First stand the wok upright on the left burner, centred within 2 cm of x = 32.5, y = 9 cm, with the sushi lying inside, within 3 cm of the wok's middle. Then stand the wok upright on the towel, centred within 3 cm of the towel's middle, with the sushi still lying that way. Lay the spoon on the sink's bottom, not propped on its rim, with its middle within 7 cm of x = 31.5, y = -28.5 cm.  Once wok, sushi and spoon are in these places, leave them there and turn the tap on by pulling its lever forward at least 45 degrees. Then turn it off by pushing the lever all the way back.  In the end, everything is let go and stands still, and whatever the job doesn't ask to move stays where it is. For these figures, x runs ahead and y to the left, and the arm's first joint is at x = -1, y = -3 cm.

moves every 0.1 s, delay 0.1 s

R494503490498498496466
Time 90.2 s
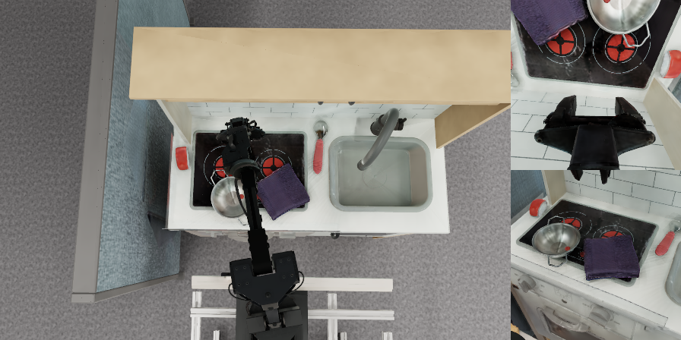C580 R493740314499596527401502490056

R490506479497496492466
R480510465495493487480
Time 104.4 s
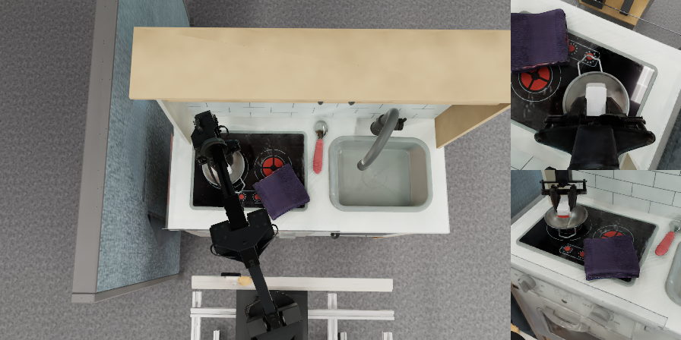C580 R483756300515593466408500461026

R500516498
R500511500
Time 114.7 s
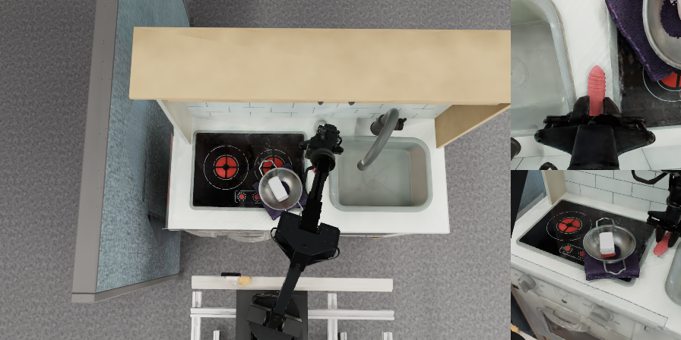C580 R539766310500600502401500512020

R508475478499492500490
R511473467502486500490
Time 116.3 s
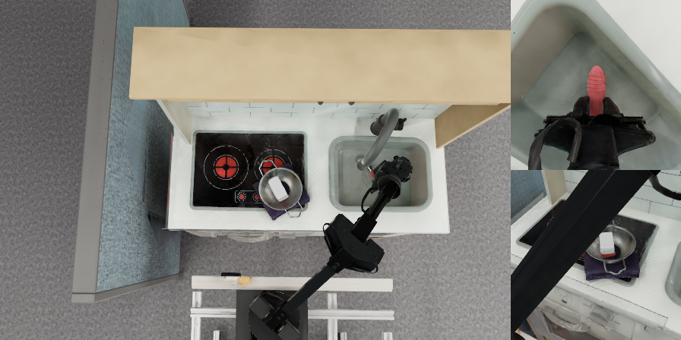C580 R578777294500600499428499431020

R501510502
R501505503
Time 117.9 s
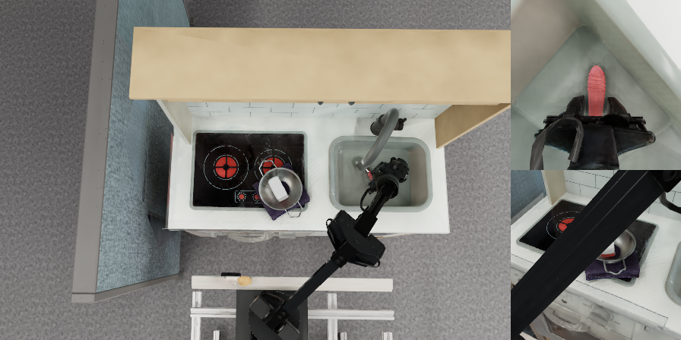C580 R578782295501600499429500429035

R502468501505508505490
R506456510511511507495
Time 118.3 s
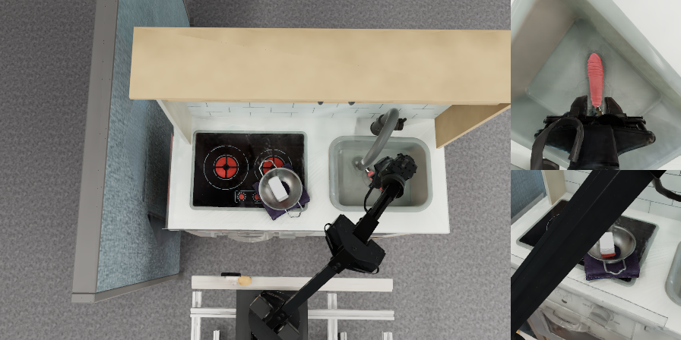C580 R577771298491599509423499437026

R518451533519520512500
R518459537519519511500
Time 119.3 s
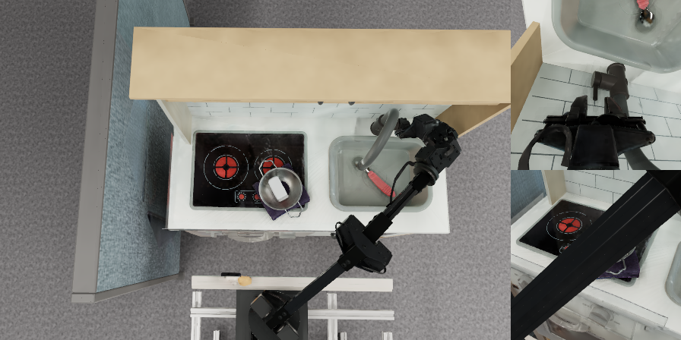C580 R587744323484582554405501470026

R500505504500501501500
R500511508501502500500
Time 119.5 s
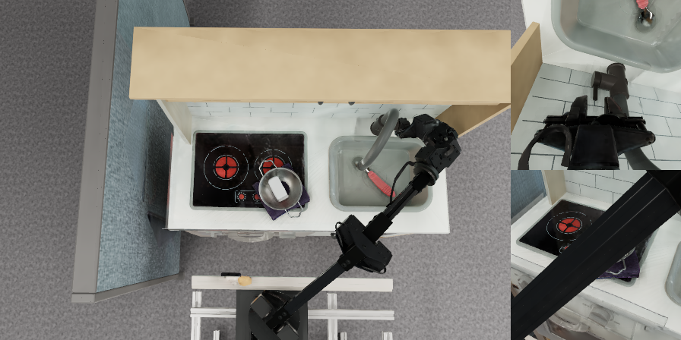C580 R587744323484582555404501471026

R498514509
R496512509
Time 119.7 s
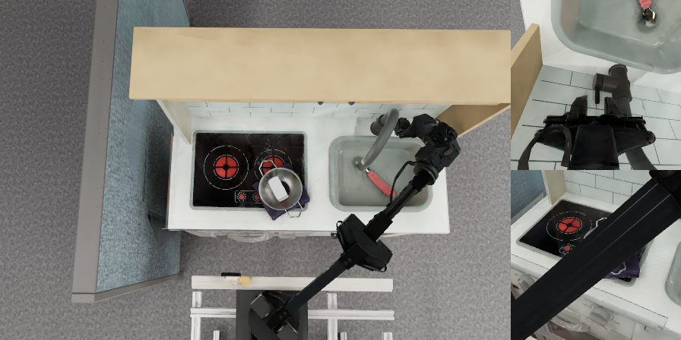C580 R587747324484582555404500472026

R495509508
R496506506
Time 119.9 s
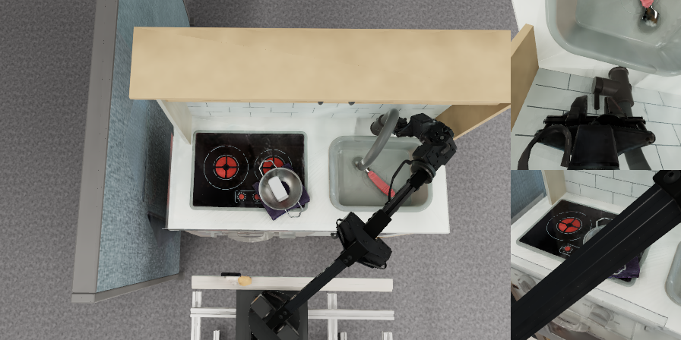C580 R586749325484582554404500471026

R498502504501500500474
R499500503501500500474
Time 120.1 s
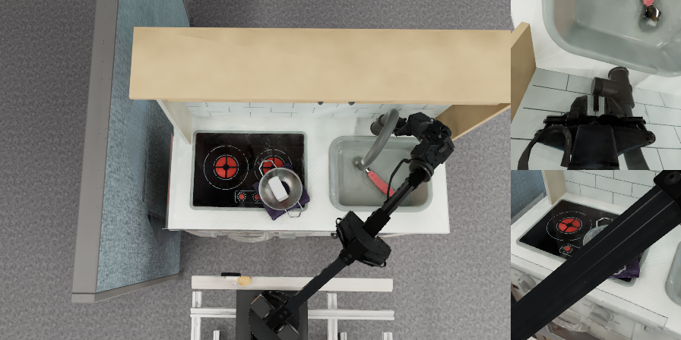C580 R586750326483582554404500471019

R499500502500500500488
R499500502500500500493
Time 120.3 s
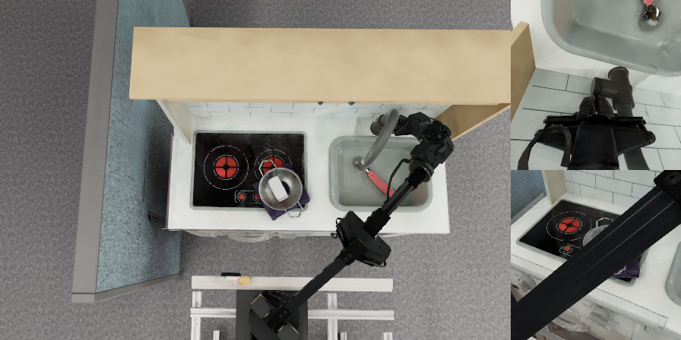C580 R586750326483582554404499471007

R499499503501500500493
R499499503501500499493
R501498498508500499493
R502497494516501499493
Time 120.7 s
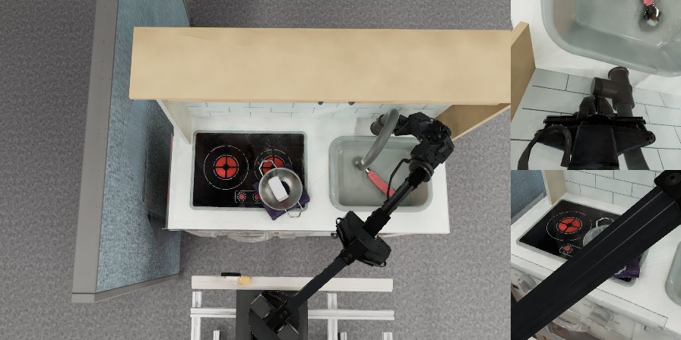C580 R586750326483581556404500471007

R504495492527502498493
R503497490532502499493
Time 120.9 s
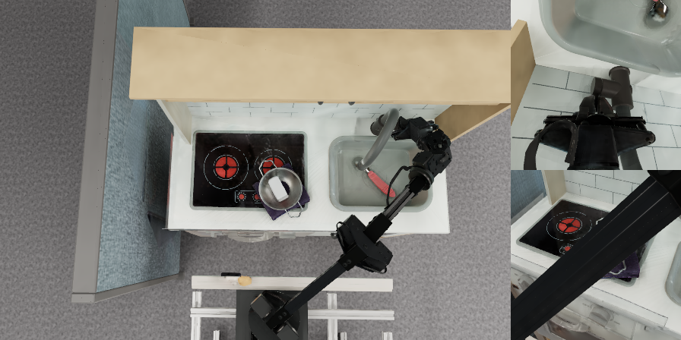C580 R586750325483572567405505471007

R501503488532503501493
R499508488532502502493
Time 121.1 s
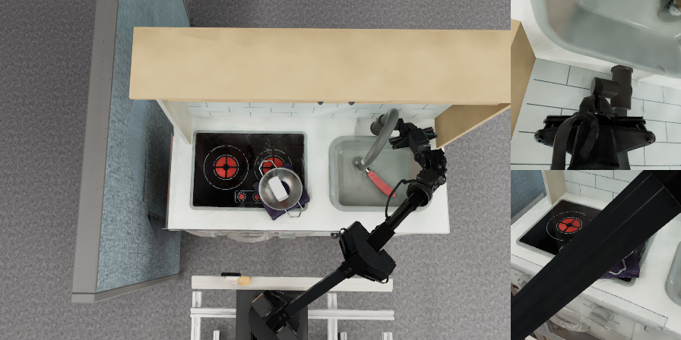C580 R586751323483553583404512473007

R499509490530501502493
R501508490529501501493
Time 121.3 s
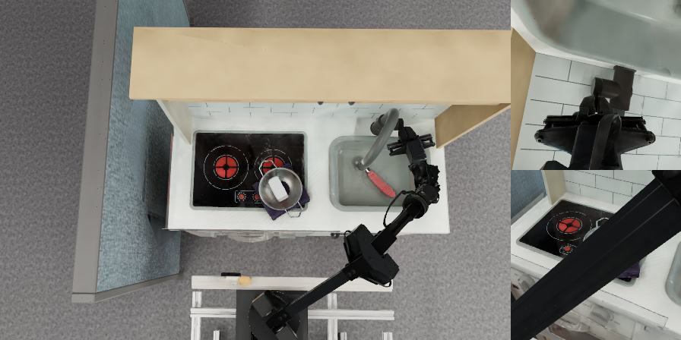C580 R586751322484531594404518478007

R502504493523501500493
R503502496516501499493
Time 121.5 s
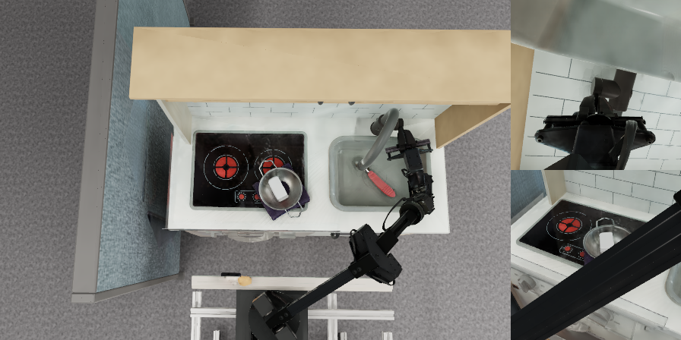C580 R586752321484511598404522482007

R502499498508500499493
hold
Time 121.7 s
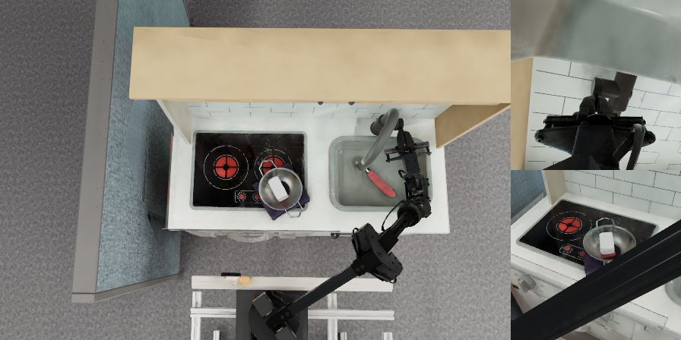C580 R586752320485502599404523485007

hold
hold
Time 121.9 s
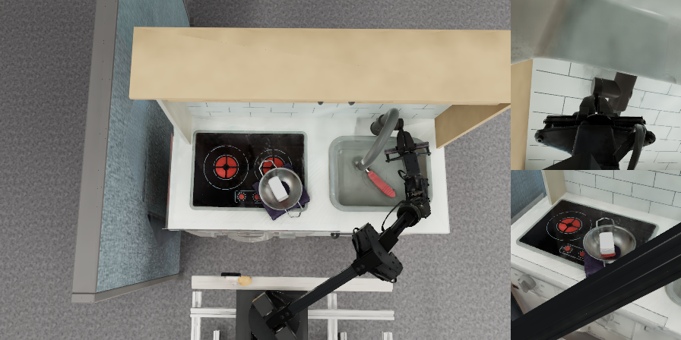C580 R586753320485502599404523485007

R497499502491499500493
R494498505481498500493
R497493508471499499493
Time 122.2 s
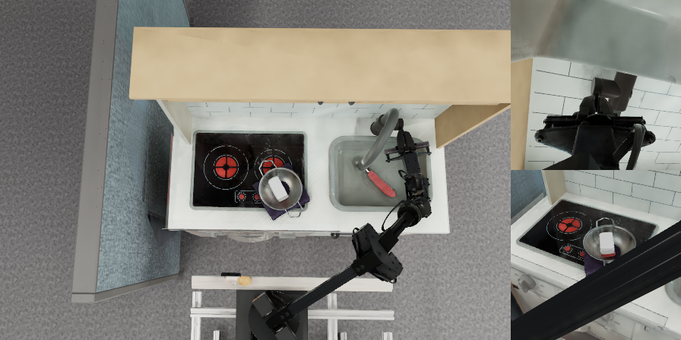C580 R586752320484507598404523483007

R501487510467501497493
R500487511466500497493
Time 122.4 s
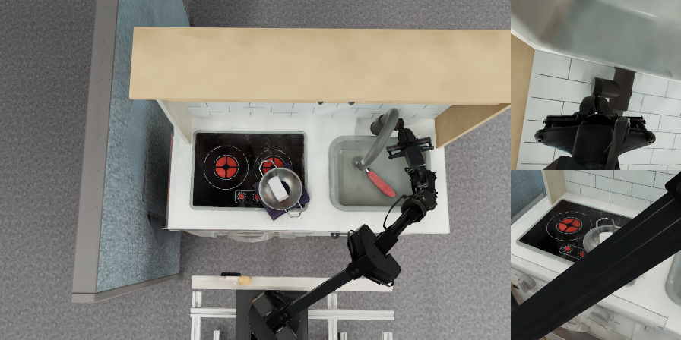C580 R586751322484531594404518477007

R500490511466500498493
R498496511467500499493
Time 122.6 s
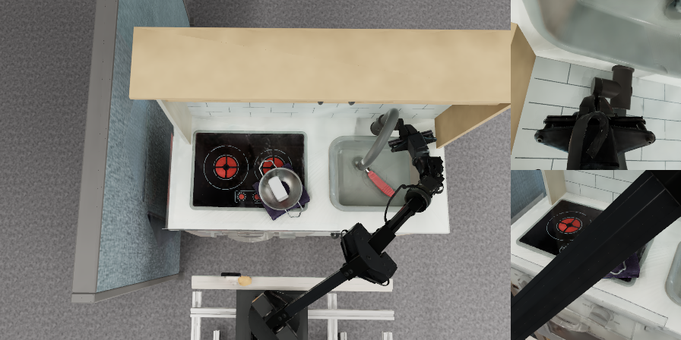C580 R586751323484555582404511474007

R496500511468499500493
R496500510476498500493
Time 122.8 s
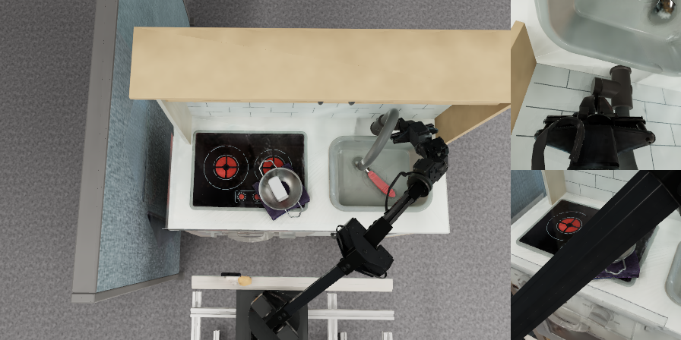C580 R586750325484574565404504473007

R497500508483498500493
R498501505492499500493
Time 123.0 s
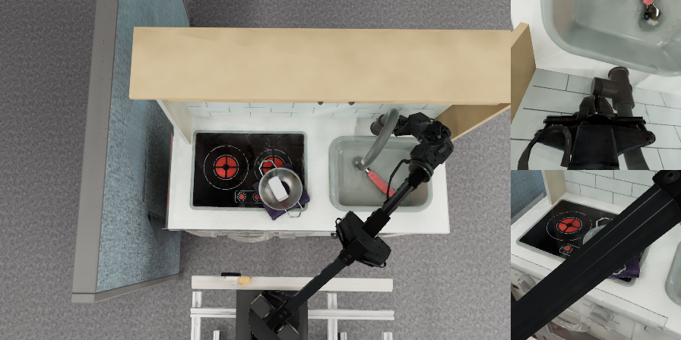C580 R586750326483584552404499471008

R498501505
R498500503
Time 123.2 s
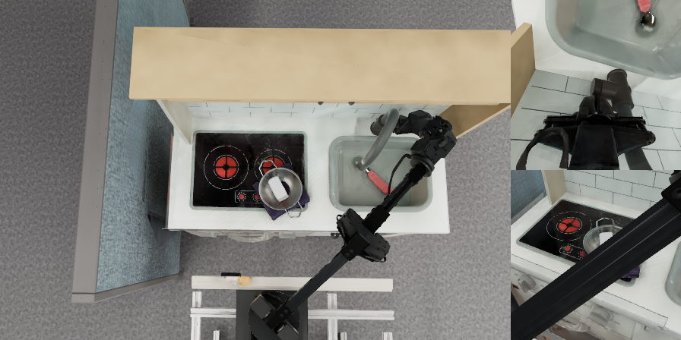C580 R586750326482586548405498469008

R498500503
R498500503
R497501503
R497501503
R498500502
R498500503500501500517
R498500503500501500517
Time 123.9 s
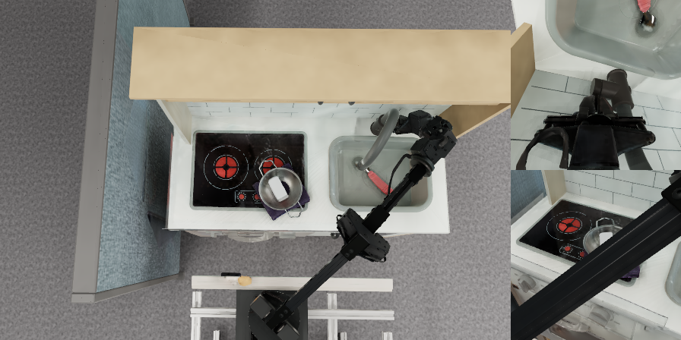C580 R586750326482586548404496471010

R501491497503497498512
R508482488505499498500
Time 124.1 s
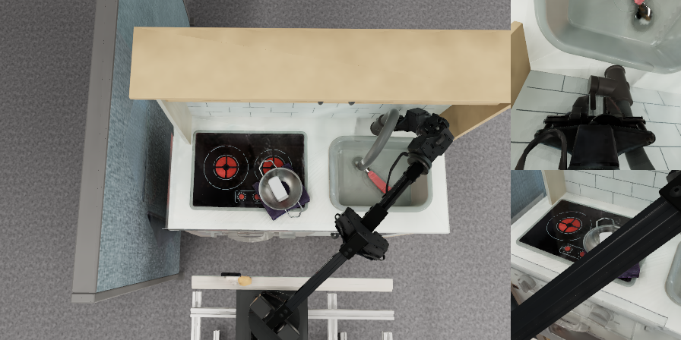C580 R584751327482586548404496472023

R511474481505501498500
R512466477506501499500
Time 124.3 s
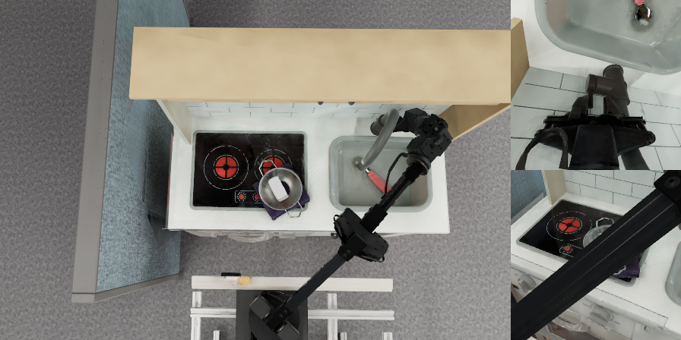C580 R584749326482585549404497471023

R512471478505500500500
R509479482503500500500
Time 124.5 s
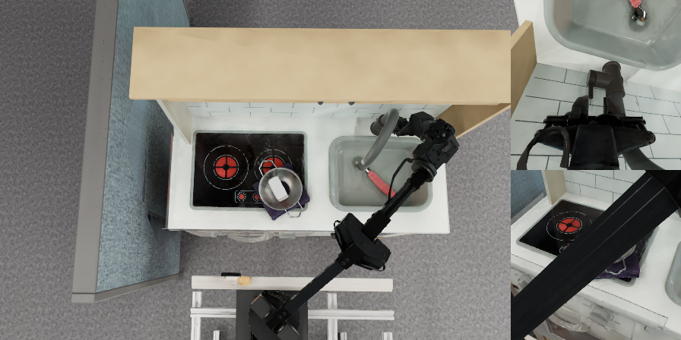C580 R585743323483583553404499471023

R506490487
R505494492
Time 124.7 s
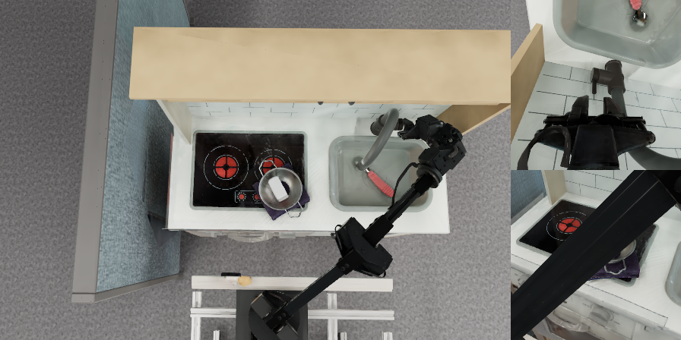C580 R587740321483583554404499472023

R504495495
R504496495
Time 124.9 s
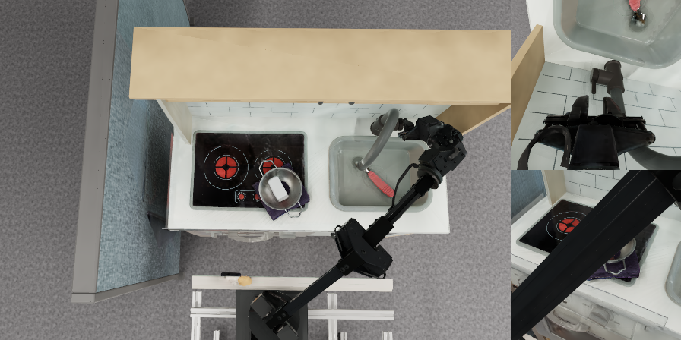C580 R587740321483583554404499472023

R504496494
R504496494
R504497495
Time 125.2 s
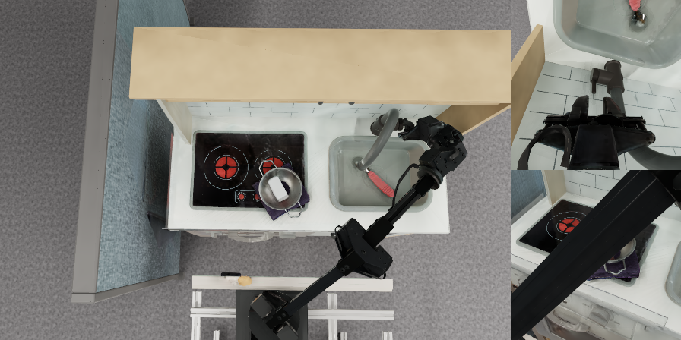C580 R587739320483582554404499471023

R502498497
hold
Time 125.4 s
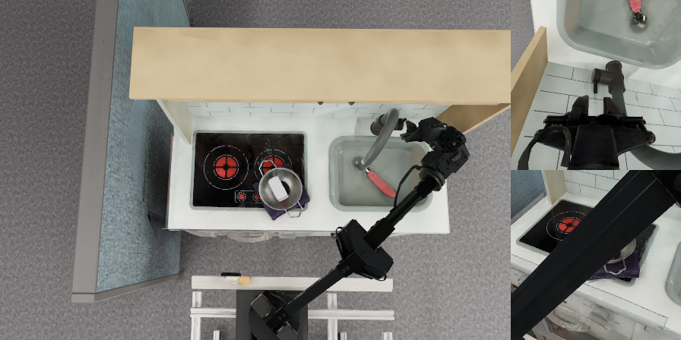C580 R588739319484582555404500472023

hold
hold
